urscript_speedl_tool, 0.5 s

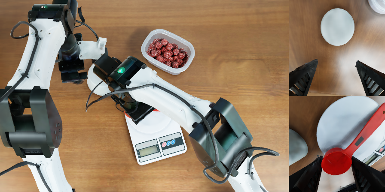R -45 836 262, 0 100 -1, 66 -1 -75, 57. L -208 785 375, -1 100 -1, 18 -1 -98, 94. Camera 897, -1 94 34, 100 1 0

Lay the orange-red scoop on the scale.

speedl(in_tool([-0.001, -0.002, -0.011, 0.04, -0.01, 0.00]), a=5) # right
rq_move(27) # right
speedl(in_tool([0.000, 0.000, 0.000, 0.00, 0.00, 0.00]), a=5) # left
rq_move(0) # left
